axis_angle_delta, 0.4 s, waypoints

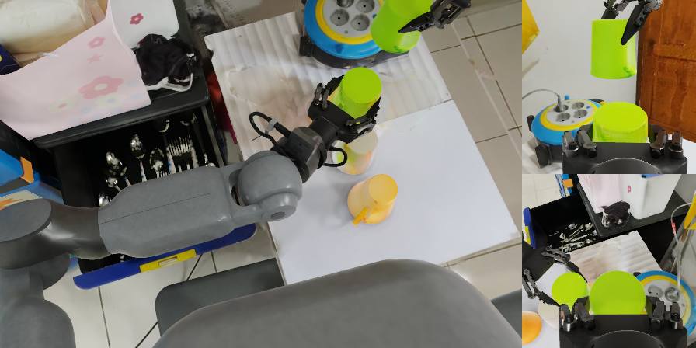R 520 -367 272, 17 54 -82, 95 -30 0, 74. L 450 -296 162, 58 -75 -31, -79 -61 0, 73. Camera 105 -20 982, 28 -7 -96, -25 -97 0

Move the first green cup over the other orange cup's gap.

right gripper: 6.4
left position: -1.5 0.0 2.3; rotation: 0.13 0.06 -0.99 1.7; gripper: 6.2
